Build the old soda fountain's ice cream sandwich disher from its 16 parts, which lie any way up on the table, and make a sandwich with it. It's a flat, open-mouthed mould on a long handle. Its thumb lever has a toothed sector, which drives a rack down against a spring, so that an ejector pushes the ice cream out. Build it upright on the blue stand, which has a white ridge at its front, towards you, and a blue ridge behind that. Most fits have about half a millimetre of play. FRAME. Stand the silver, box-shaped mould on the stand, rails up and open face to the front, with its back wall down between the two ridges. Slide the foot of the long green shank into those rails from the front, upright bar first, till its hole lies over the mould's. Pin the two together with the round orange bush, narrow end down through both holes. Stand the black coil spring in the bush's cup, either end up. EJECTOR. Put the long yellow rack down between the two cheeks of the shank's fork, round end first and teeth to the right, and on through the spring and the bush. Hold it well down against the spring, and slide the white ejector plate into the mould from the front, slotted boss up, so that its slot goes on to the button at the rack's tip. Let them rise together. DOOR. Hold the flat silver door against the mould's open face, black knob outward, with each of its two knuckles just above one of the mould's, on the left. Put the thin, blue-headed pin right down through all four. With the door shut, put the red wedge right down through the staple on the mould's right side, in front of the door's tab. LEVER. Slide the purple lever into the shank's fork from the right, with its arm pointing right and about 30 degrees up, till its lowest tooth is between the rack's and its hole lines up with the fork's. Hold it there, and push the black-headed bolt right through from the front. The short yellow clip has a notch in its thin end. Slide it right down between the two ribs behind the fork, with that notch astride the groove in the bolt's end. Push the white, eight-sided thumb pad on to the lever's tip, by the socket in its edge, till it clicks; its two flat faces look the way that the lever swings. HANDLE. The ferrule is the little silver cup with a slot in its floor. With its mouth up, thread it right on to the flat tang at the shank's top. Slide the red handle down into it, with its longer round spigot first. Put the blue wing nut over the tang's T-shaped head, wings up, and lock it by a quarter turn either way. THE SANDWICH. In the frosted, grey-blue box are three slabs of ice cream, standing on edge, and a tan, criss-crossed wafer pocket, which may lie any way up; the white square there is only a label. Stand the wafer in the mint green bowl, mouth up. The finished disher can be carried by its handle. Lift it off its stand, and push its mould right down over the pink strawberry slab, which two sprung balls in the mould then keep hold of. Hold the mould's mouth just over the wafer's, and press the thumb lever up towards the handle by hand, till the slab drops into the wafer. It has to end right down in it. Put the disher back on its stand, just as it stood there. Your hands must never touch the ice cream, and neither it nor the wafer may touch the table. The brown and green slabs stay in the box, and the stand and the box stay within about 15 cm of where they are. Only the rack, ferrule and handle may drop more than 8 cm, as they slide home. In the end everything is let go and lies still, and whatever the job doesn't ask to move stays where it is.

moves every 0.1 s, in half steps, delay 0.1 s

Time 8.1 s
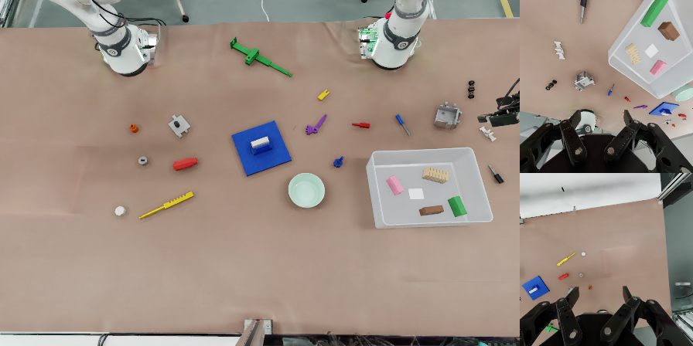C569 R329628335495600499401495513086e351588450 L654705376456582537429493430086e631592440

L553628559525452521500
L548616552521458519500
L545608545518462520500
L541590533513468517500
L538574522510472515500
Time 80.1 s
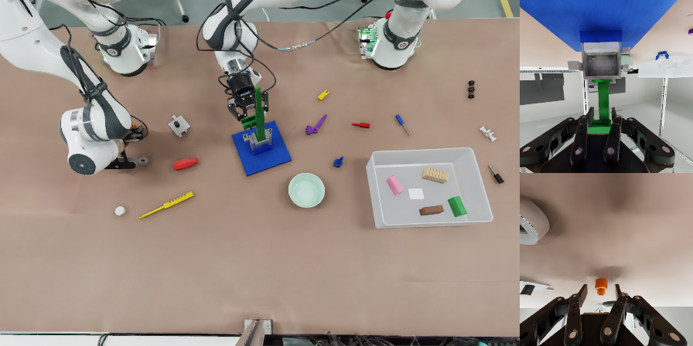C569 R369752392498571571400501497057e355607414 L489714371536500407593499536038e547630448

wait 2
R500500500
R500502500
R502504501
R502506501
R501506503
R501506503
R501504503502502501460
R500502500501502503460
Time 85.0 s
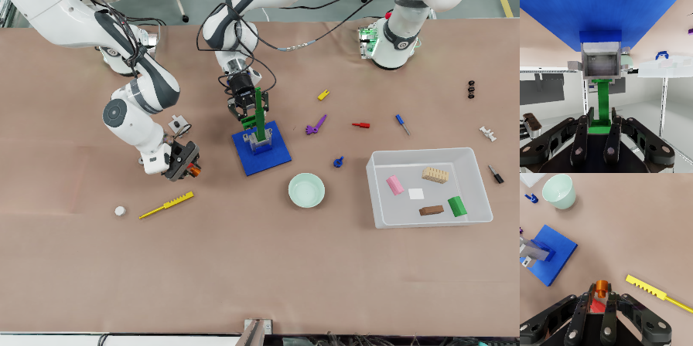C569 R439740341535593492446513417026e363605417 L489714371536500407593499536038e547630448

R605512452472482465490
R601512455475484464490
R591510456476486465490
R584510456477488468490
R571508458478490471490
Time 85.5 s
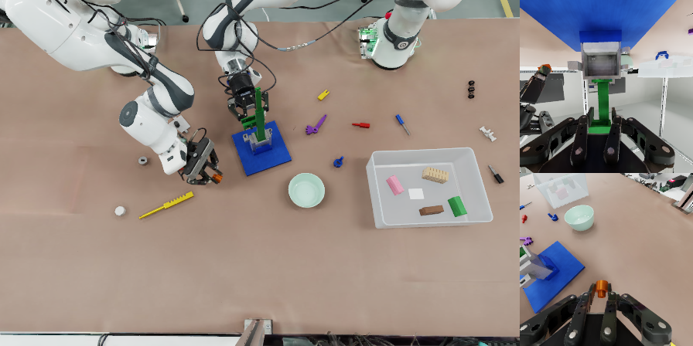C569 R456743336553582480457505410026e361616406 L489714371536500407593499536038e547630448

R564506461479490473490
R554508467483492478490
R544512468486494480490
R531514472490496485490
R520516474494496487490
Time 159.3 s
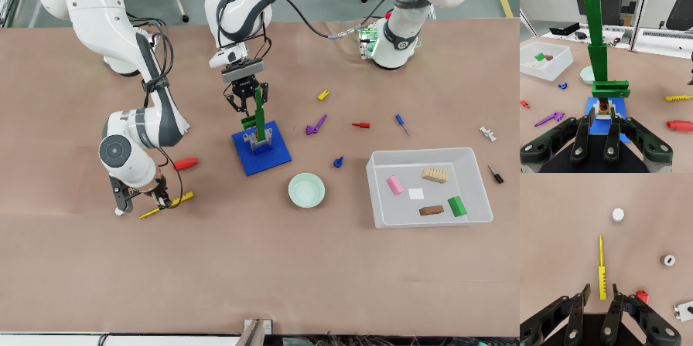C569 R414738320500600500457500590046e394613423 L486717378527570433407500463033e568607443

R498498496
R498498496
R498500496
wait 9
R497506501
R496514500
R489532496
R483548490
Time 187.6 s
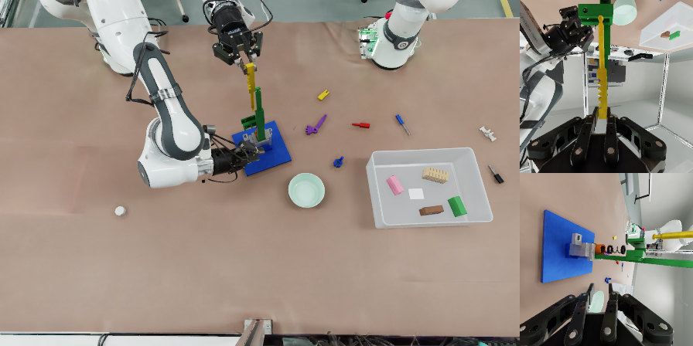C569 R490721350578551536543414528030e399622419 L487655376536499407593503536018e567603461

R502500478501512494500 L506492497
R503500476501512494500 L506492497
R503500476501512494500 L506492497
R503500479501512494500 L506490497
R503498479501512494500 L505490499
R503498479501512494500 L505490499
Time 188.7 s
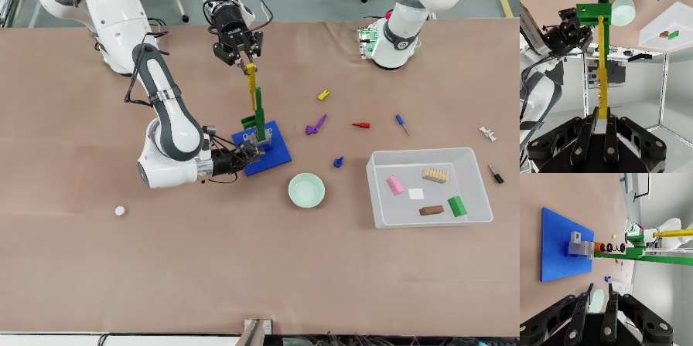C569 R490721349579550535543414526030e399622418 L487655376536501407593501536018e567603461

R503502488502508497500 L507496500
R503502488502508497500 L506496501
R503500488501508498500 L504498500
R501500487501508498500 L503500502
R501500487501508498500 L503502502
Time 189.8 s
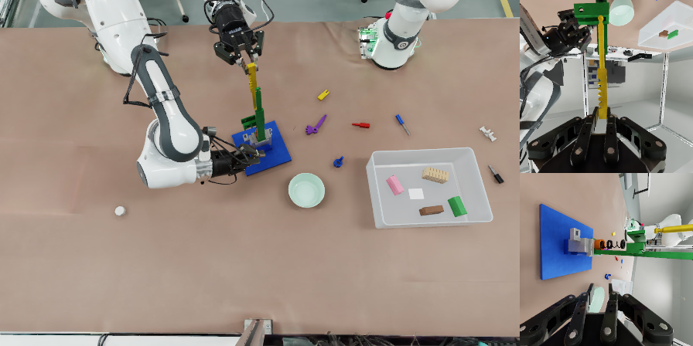C569 R491721347581549533543413525030e398622418 L488654376535501406594500535018e568602461

hold
hold
R498502503
R498502503
R498502503
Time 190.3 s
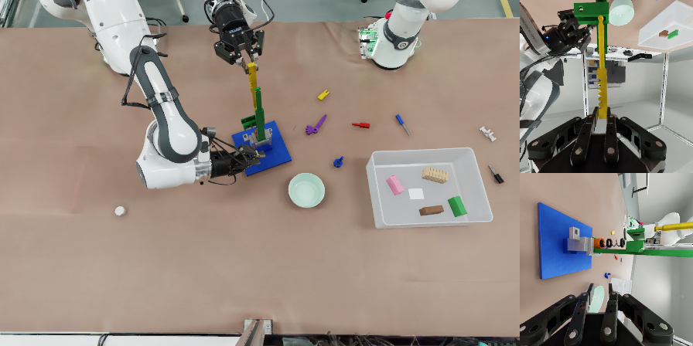C569 R490721347581549532543413524030e398622418 L488654376535501406594500535018e568602461

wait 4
L500502496
L501502494
L503502490
L504502486
L506502482
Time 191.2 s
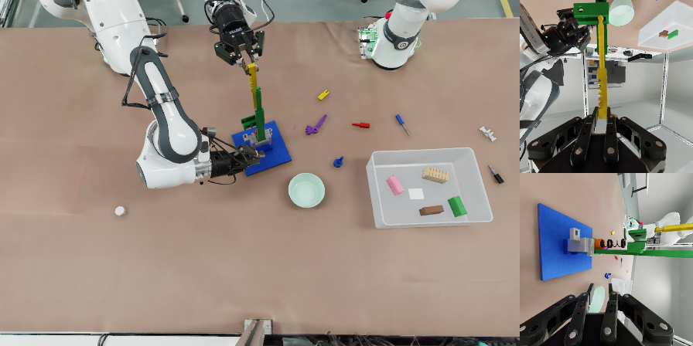C569 R490722347581549532543413523030e398622418 L488655375535501406594500535018e568602460

L508502479497502501490
L508502479
L505500480
L504498481
L501494482496504500490
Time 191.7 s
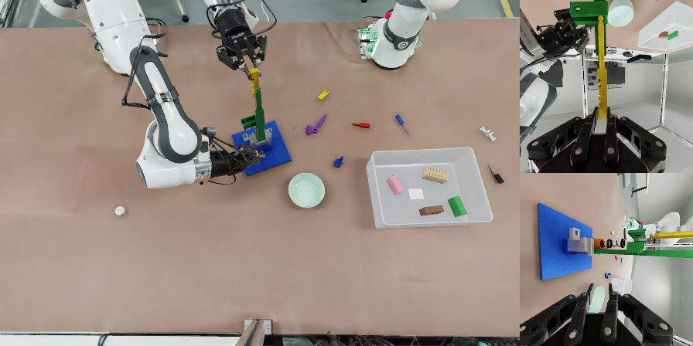C569 R490721347581549532543413524030e398622418 L490656372536502407593500536018e569602459

L499492486496504500490
L498492487496504500490
L497490489496504500490
L496490491496504500490
L495490492496504500490
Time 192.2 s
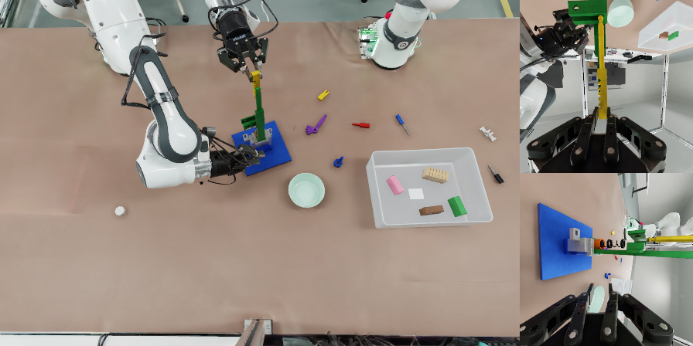C569 R490721347581549532543413524030e398622418 L490657371535503406594500535018e569601459

L495490492494504499490
L495490492494504499490
L495492492494504499490
L495490492494504499490
L495490492494504499490
L495488492493504500490
L493488491493504500490
L493488491493504500490
L493488491494504499490
L493488491494504499490
L493490491494502499490
L493492491494502499490
L493494491494502499490
L493496491494502499490
L493498491494502499490
L493498491494502499490
L493498491493502500490
L493498491493502500490
L492496490493502500490
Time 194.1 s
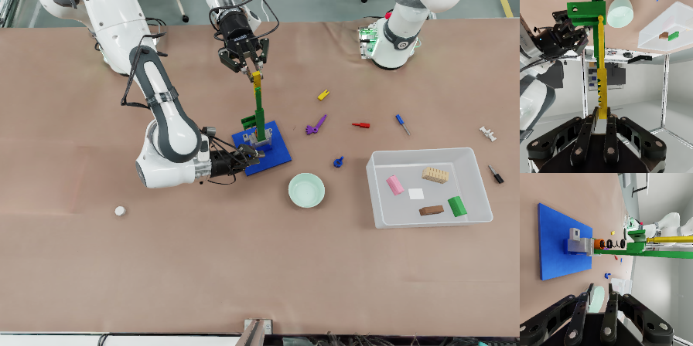C569 R490721347581549532543413524030e398622418 L490657372535503406594500535018e570601459

L492496490494502499490
L492496490494502499490
L492496490494502499490
L492496490494502499490
L492496490494502499490
L491496492494502499490
L491498495
L492500498
L491500499
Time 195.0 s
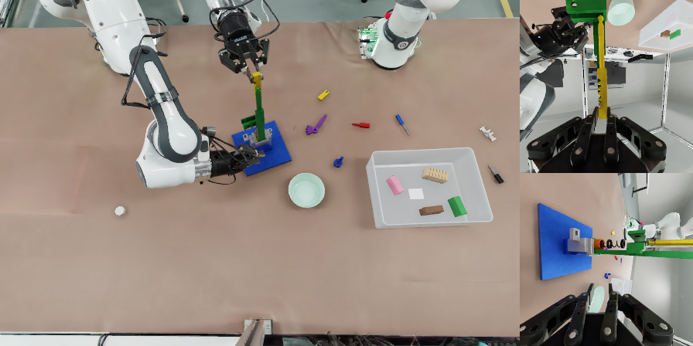C569 R490721347581549532543413524030e398622418 L491657371535502406594500535018e570601459

L491500499
L491500499
L491500499
L491500499
L491502499
L494502499
L496500500
L496498500
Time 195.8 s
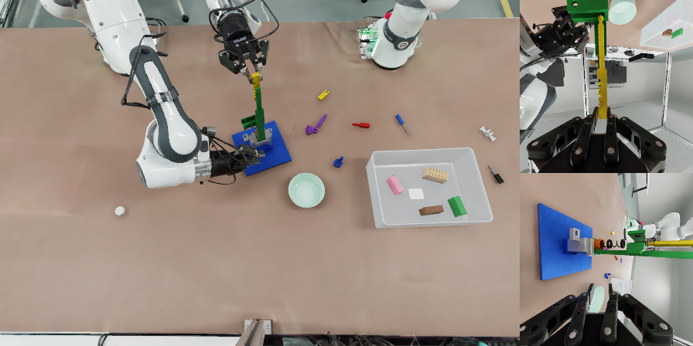C569 R490721347581549532543413524030e398622418 L490657370534501406594500534018e569601459

L497496501
L497496501
L497496501
L497496501
L497496501
L496496502
L496498502
L496498502
L496498502
L497498501
L497498501
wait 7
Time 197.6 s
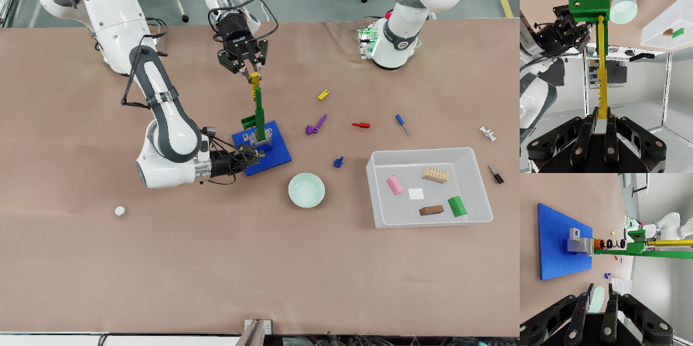C569 R490721347581549532543413524030e398622418 L489657370534500406594500534018e569602459

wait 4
L502502501
L500504500
L500506500
L500508500
L500510500
L500510500
L500508500
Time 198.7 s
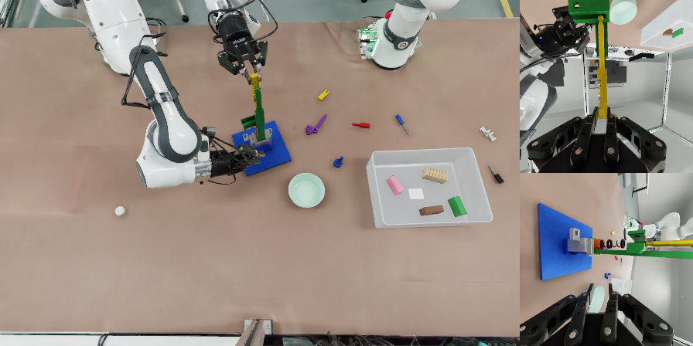C569 R490721347581549532543413524030e398622418 L489658370534500406594500534018e568602459

L500506500
L500504500
hold
hold
hold
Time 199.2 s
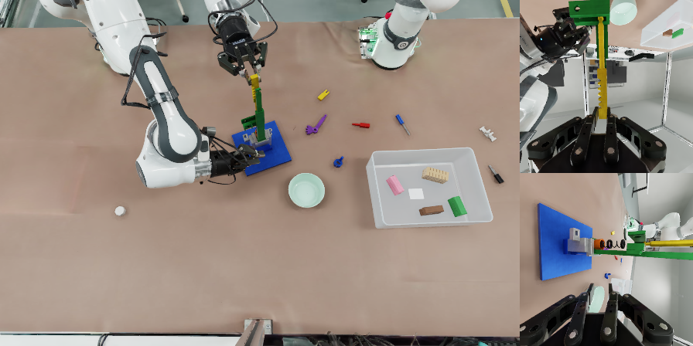C569 R490721347581549532543413524030e398622418 L489658370534500406594500534018e568603459

hold
L500508500
L500512500
L500520500
L500526500
L502532501
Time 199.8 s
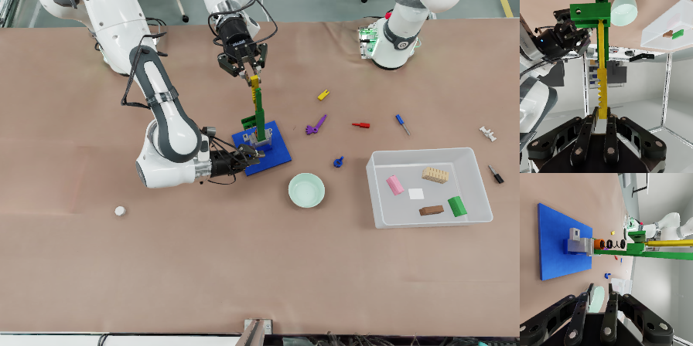C569 R490721347581549532543413524030e398622418 L489660370534500406594500534018e567603459

L502536501
L502536501
L502534501
L502530501
L503524499
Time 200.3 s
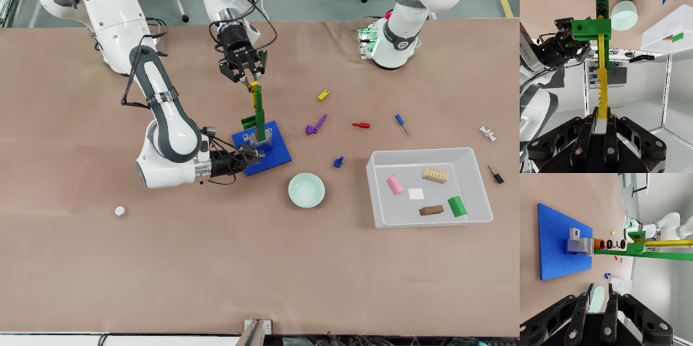C569 R490721347581549532543413524030e398622418 L489666370534499406594500534018e565605458

L503518499
L503512499
L503508499
L503504499
L503504499
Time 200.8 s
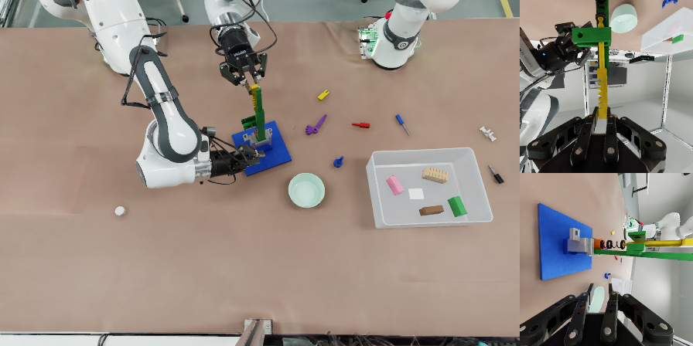C569 R490721347581549532543413524030e398622418 L489668370534499406594500534018e564606458

L503504499
L503504499
L503504499
L503504499
L503504499
L503504499
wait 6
L500504500
L500512500
L502522501
L502530501
L502540501
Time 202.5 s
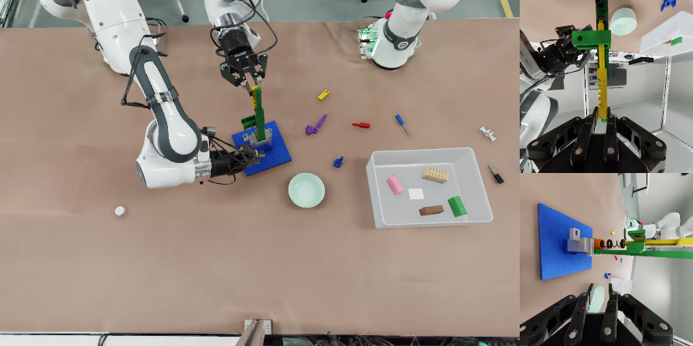C569 R490721347581549532543413524030e398622418 L489670370534501406594500534018e563607458

L500548500
L500548500
L499546502
L499538502
L499532502
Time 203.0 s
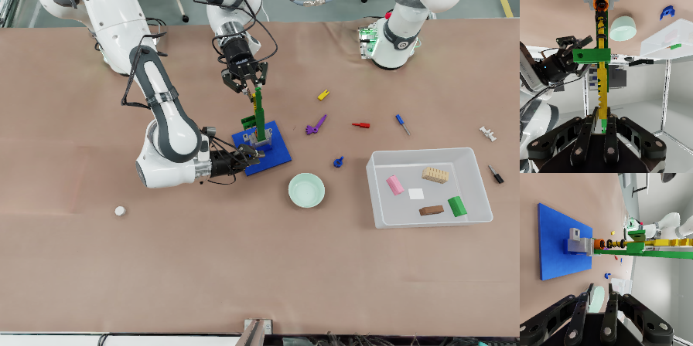C569 R490721347581549532543413524030e398622418 L489678370534501406594500534018e561609457

L499522502
L499516502
L497508501
L497506501
L497504501
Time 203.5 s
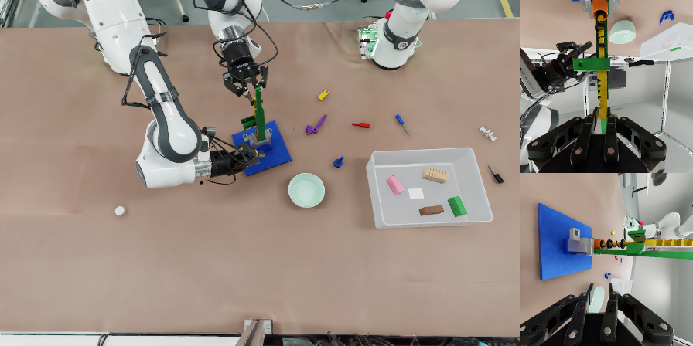C569 R490721347581549532543413524030e398622418 L490681370534501406594500534018e560610457

L497504501
L497504501
L497504501
L497504501
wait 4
L502496501
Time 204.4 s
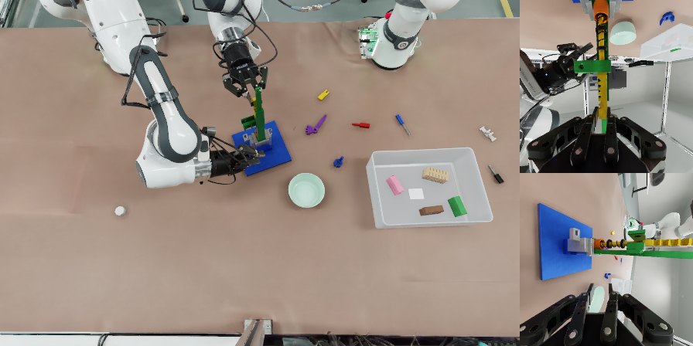C569 R490721347581549532543413524030e398622418 L489682370534501406594500534018e559611457

L502496501
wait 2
L502500501
L502502501
L502506501
L502510501
L502514501498502499490
L502516501
L502518501
L502516501498504499490
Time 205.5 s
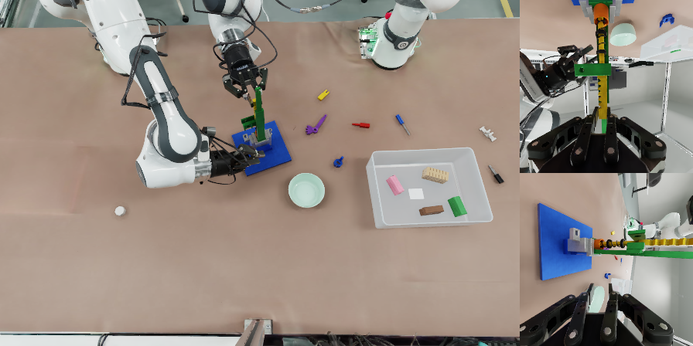C569 R490721347581549532543413524030e398622418 L489684370534501406594500534018e558612457

L500512500
L500510500
L500506500
L500504500
hold
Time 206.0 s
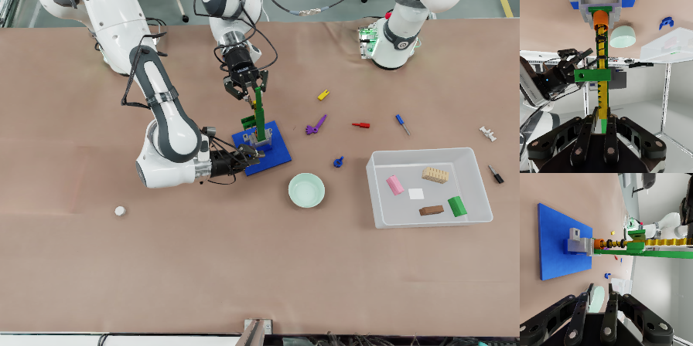C569 R490721347581549532543413524030e398622418 L489686371534500406594500534018e558612456

hold
hold
hold
hold
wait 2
L499496497
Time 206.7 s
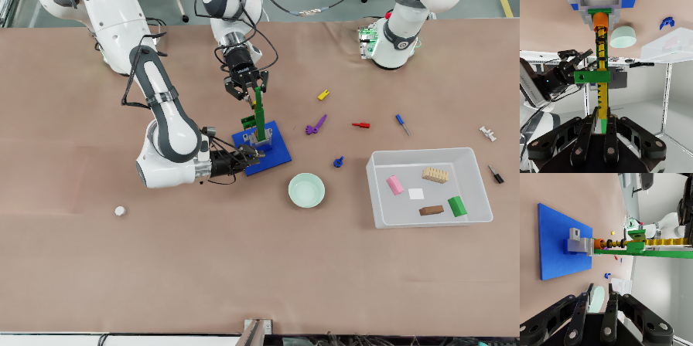C569 R490721347581549532543413524030e398622418 L489686371533500406594500533018e557613456

L499496497
L501496498
L501496498
L501496498
L501498498
L501500498
L501504498
L501506498502502501490
L501510498
L501512498
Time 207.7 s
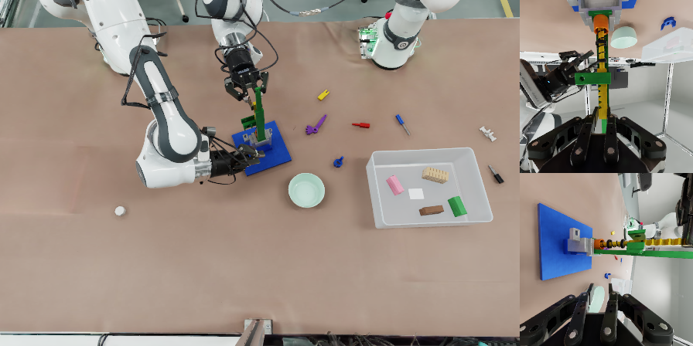C569 R490721347581549532543413524030e398622418 L489688370532500405595500532018e557613456

L500512500
L500512500500502500490
L500510500
L500512500
L500510500
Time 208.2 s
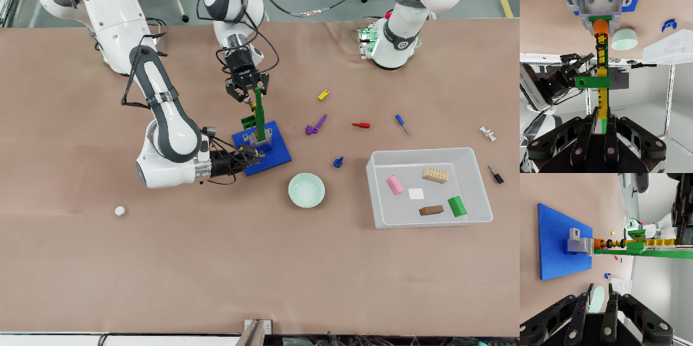C569 R490721347581549532543413524030e398622418 L489689370531500405595500531018e557613456

L500508500
L498506499
L498506499
L498506499
L498506499
L498506499
L498506499
L498504499
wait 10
L500500500500500500514
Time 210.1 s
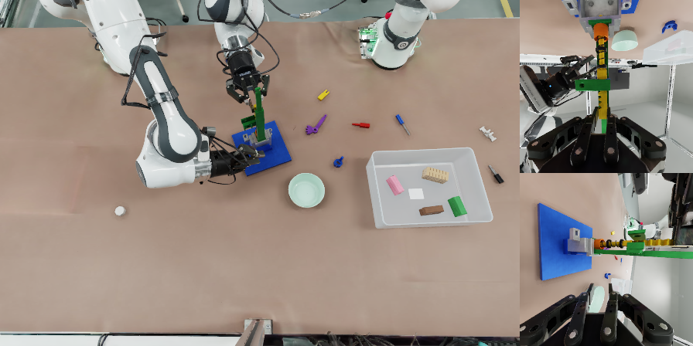C569 R490721347581549532543413524030e398622418 L489690370531500405595500531018e557613456

L500500500500500500514
L500500500500500500514
L500498500500500500508
hold
L499494502
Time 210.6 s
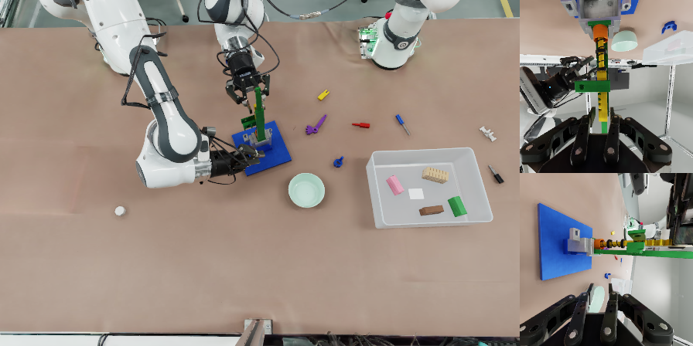C569 R490721347581549532543413524030e398622418 L490691370531500405595500531032e557613456

L499494502
L499494502
L499494502
L499496502
L501496503
L502496501
hold
L502496501
L502496501
L500496507
L497496512
L498494527501498498500
L497492540501496498500
L507488548506488494500
